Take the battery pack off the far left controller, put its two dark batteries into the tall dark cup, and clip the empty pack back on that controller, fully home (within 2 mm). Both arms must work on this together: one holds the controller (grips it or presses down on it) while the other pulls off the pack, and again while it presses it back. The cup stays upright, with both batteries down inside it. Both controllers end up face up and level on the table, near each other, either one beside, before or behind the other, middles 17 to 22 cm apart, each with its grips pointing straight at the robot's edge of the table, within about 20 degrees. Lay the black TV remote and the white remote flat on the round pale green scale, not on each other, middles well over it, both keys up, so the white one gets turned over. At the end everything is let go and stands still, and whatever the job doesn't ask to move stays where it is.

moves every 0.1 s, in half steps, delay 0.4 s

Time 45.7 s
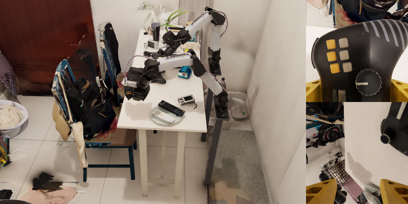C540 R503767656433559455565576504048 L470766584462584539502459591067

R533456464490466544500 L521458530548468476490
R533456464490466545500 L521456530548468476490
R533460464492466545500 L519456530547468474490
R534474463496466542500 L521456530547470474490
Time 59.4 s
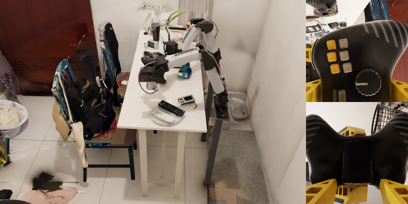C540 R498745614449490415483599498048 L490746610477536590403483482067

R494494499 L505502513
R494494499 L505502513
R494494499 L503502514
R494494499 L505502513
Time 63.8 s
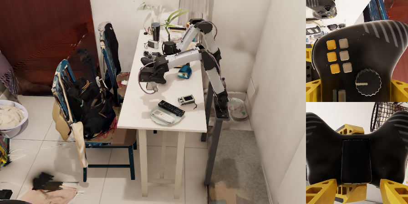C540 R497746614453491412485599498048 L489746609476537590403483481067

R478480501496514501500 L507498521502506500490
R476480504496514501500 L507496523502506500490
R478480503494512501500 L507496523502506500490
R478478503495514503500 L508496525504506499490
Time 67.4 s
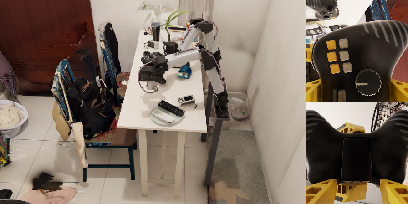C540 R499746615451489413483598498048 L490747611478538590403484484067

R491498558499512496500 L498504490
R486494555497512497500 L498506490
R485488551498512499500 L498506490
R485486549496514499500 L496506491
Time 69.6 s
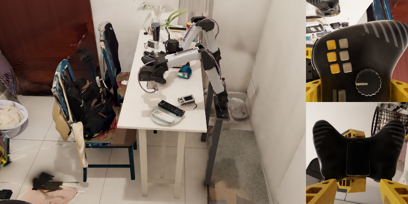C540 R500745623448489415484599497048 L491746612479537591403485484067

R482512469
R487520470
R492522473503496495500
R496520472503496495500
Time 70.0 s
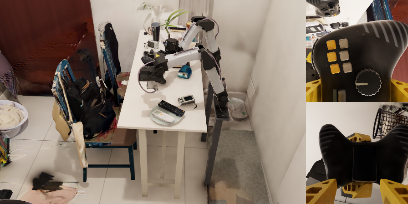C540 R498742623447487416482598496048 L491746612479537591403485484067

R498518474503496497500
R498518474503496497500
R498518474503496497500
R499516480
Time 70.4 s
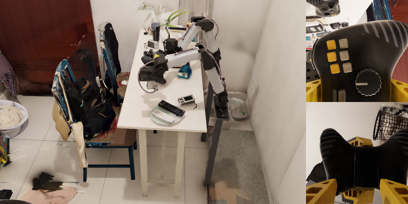C540 R497742622447487416482598496048 L491746612479537591403485484067

R497510488
R497504495
hold
hold
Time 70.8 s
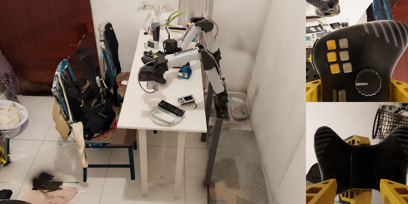C540 R496744620448489416484599497048 L491746612479537591403485484067

hold
R503502493
R504502489
R505502486
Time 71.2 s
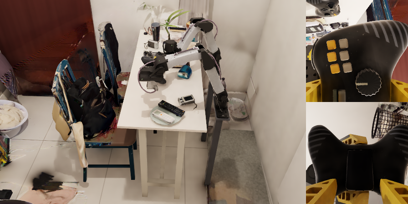C540 R496745619448489415484599497048 L491746612479537591403485484067

R503502487
R505500486
R505500486
R505500488 L503500503
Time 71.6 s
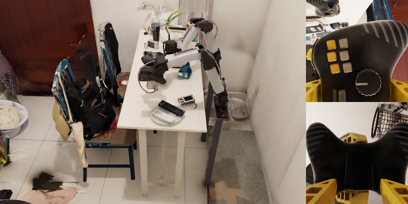C540 R497745618448489415483599498048 L491746612479537591403484484067

R506500490 L503498503
R506500490 L503498503
R506500492
R506500492
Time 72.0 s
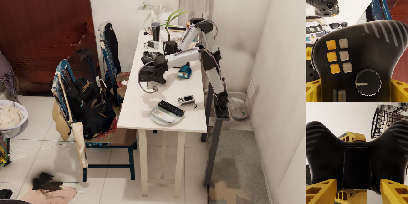C540 R497745617447489416483599498048 L490746611478537590403484483067

R506500492
R505498495
R505500495
R503498497 L501500504
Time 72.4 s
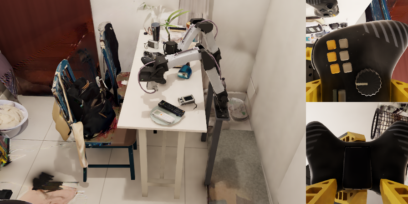C540 R497745616446489416483599498048 L490746611478537590403484483068

R503498497 L501498504
R503498497 L501500504
R503498497 L501500504
R503498497
R503498497
R503498497
R503498497
R503498497
R503500497
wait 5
R501500498500498500466
R501500498500498500466
R495500505500502500481
R495500505500502500481
R495500505500502500481
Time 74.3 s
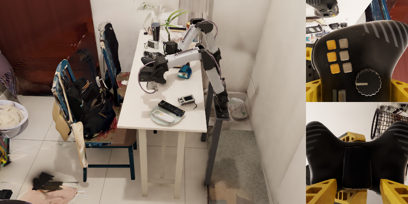C540 R498745615448489415483599498034 L490746611478537590403484483068

R495500505
R495500505
R495500505
R495500505
R497500505
R495500505
R497500505
R497500505
R497500505
R497500505
R497500503
R497500503
R497500503
R497500503
hold
R498496509500506498490 L504500491
R499494515500512498490 L508500482
R498494527498524499490 L511500475
R495494540496536499490 L512500471
R492494545496536499490 L507498478
R479494552496538499490 L500498473
R471492558496540499490 L497498470
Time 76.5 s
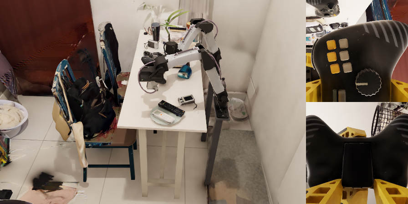C540 R499746614448490415484599498034 L491746610479537590403484484068

R468492563495544497490 L496498466
R461490569494546499490 L496494464501494504490
R456488574494548499490 L495494460499494504490
R451488579494548499490 L498496455499494502490
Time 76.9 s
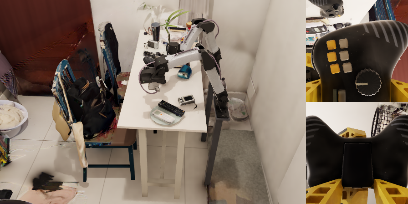C540 R501746614445489417484599498034 L494747610481537591402485486068

R448490584495550497490 L497498451498492500490
R446492587495550497490 L496500456496492501490
R445492589495550497490 L492502459496492501490
R443494589495548497490 L492502459496492499490
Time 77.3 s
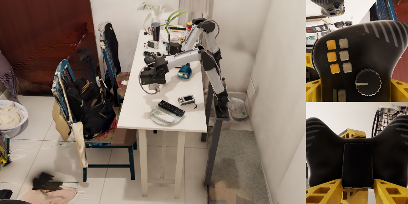C540 R502746613443488419483599497034 L495746609482536592402483487067

R445494587495548497490 L492504459494492499490
R454496577497540497490 L493504469494494501490
R485496542498524499490 L492504483495498503490
R501488520498512500490 L495506487
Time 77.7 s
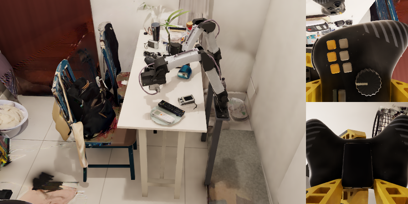C540 R500745615439487421483599497034 L495746607481534592402484486067

R503484512499506502490 L495508489
R505484503 L498508492
R504494499 L499506496
R503502497
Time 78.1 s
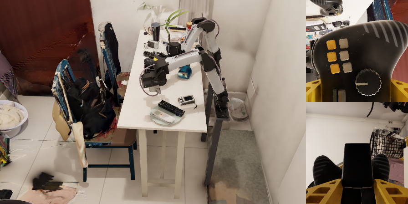C540 R494747624426489433486599500034 L494745605478535591403483484067

R503504497
R503504495
R501502496
hold
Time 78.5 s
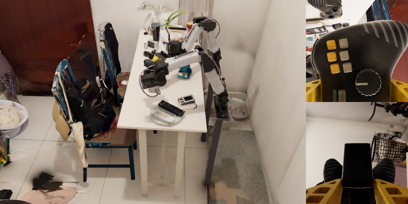C540 R494744625426487435484599499034 L494746604478536591403483484067

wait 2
R502484516503498497490
R502466534509500494490
R503428565513500493490
R504396587516500496490
R504380596518500498490
R503368592518498500490
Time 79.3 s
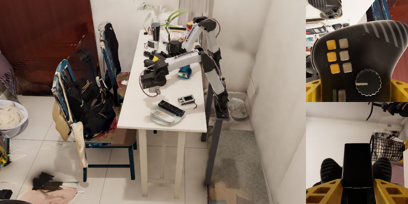C540 R494745626425494434489599503034 L494746604478536591403483484067

R505362589517498502490
R509360592517498504490
R515370597520504506490
R518378601522506505490
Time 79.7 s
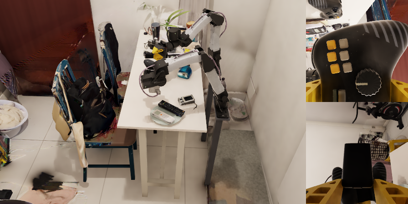C540 R495734642424512436502599516034 L494746604478536591403483484067

R519396590520510508490
R517410580517512510490
R517426574516512508490
R509444553512510507490
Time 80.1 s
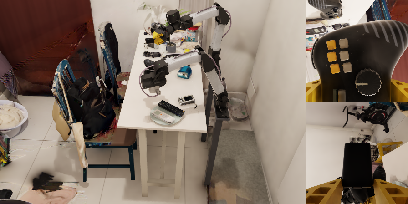C540 R497718660423525441511596527034 L494746604478536591403483484067

R509446557512512509490
R515450564514516505490
R521446581515522505490
R514444560512518509490
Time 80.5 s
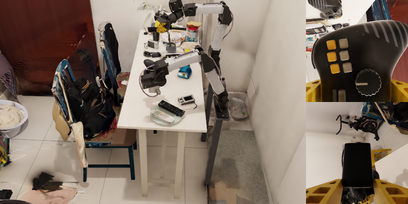C540 R500708673419530450513593534034 L494746604478536591403483484067

R515446564515520511490
R517456572516524507490
R521460590517530504490
R514458569514524507490
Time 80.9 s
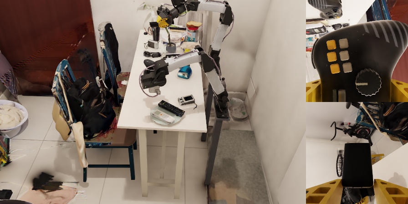C540 R504704682416535458518590539034 L494746604478536591403483484067

R518458570514524507490
R522462575515526503490
R527464590516530500490
R518464570515524505490
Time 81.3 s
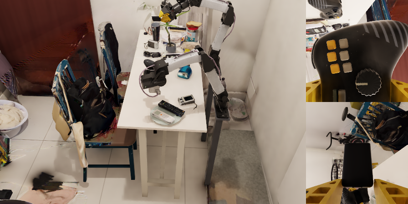C540 R507701693412538470523587543034 L494746604478536591403483484067

R522466569515524505490
R528472574515524501490
R533472589516530500490
R522470567515522503490
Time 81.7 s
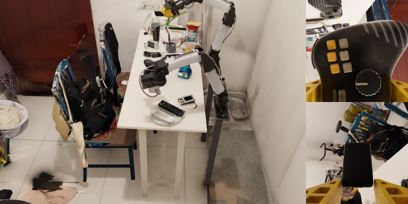C540 R512698704410541484530584545034 L494746604478536591403483484067

R526472566515522501490
R532478573514526499490
R537480588516530496490
R528480565514524499490
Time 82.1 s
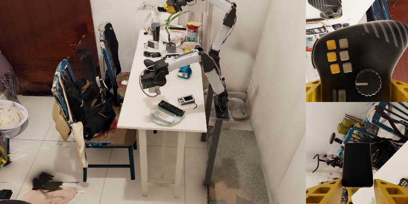C540 R516696715410543497537580547034 L494746604478536591403483484067

R528478565514524499490
R533484572514526497490
R541486587515530494490
R532486566514522497490
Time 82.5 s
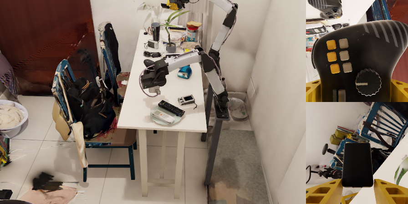C540 R522696726412546511545576546034 L494746604478536591403483484067

R531484561514522497490
R530486559512520497490
R531486563512522497490
R527486555509520496490
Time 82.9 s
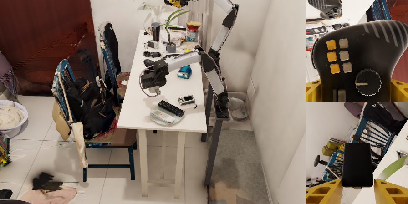C540 R527696737416548524553572544034 L494746604478536591403483484067

R523486546509516496490
R512486534508512498490
R507492531506510499490
R507494531503510497490
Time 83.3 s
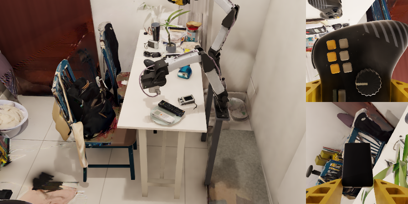C540 R532696745419549534559569541034 L494746604478536591403483484067

R508494533503512497490
R505494532503510497490
R505496532503510497490
R506498534503510497490
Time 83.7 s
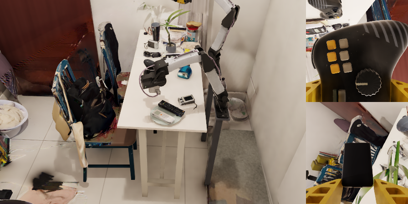C540 R534695748421548538561567541034 L494746604478536591403483484067

R503500530503510497490
R500500525501508498490
R497500521501506498490
R496500519501506498490
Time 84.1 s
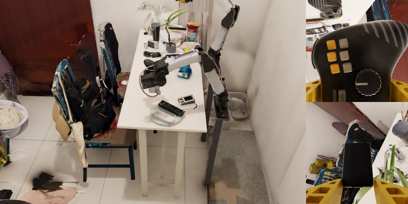C540 R536694750423548541563567540034 L494746604478536591403483484067

R496498519501506498490
R496498519500506498490
R495498515
R498500509
hold
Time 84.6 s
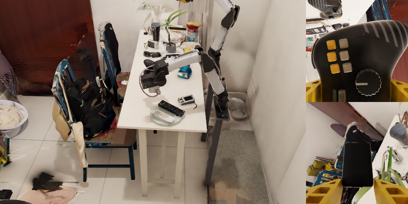C540 R537694752424548543564566540034 L494746604478536591403483484067

hold
hold
hold
hold
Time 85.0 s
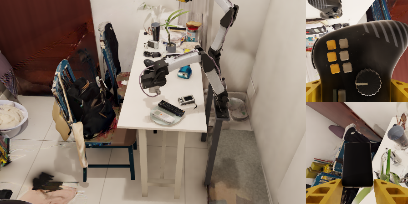C540 R536694754425549545565565539034 L494746604478536591403483484067

hold
R497504521497496503490
R494506545495492505490
R488510562491486506490
R478508565492476508490
R473504560494472510490
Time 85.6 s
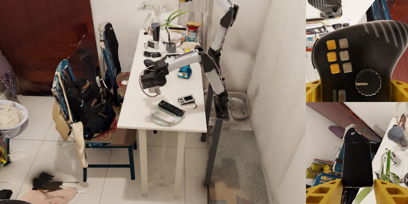C540 R537694755425549545566565538034 L494746604478536591403483484067

R472502556495468512490
R472502556495466514490
R473502558495468514490
R470514554493466512490
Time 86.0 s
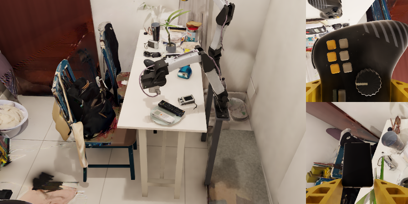C540 R537698770425551542565568532034 L494746604478536591403483484067

R466524549491466512490
R468532547491466512490
R466542537491466512490
R464550529491466512490
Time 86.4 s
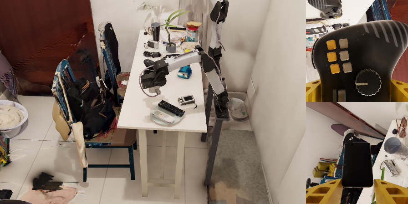C540 R535700784419549533559573535034 L494746604478536591403483484067

R463552525493466512490
R459556518495468512490
R460560512495470512490
R462564505495470512490
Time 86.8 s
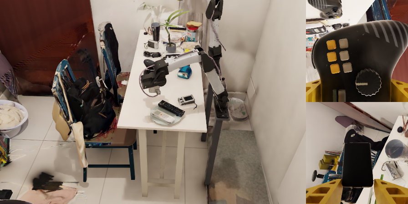C540 R531709794415549519553578534034 L494746604478536591403483484067

R461580499490470509490
R459594499487470507490
R458598498485472508490
R460590495487472507490
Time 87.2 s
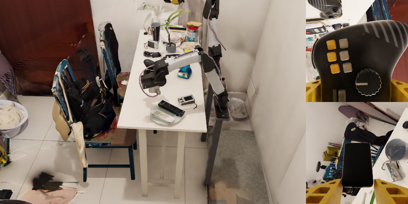C540 R526718799412546509546580538034 L494746604478536591403483484067

R465576492487474507490
R466562487490476509490
R468544485494478510490
R471528480496480511490
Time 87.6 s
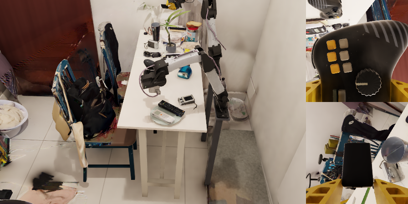C540 R522732802411546498542583536034 L494746604478536591403483484067

R473514480498482511490
R473512480498484509490
R473512480496484509490
R471512480496484509490
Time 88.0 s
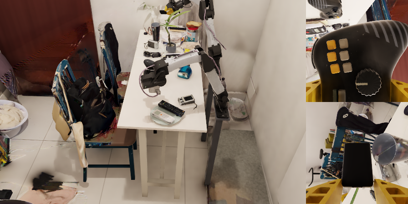C540 R520742804412546491541585535034 L494746604478536591403483484067

R473512480496484509490
R473512480496484509490
R473512480496484509490
R475508479498486509490
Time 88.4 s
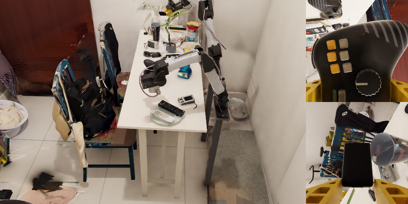C540 R519745804412545489539585535034 L494746604478536591403483484067

R476502477498486509490
R478498476498488509490
R478498476498488509490
R480498476498488509490
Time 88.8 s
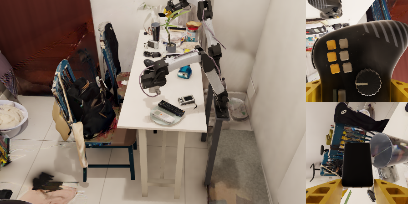C540 R518747805412545487538586535034 L494746604478536591403483484067

R480498478498488509490
R483500481497490507490
R489502488497494505490
R497504497
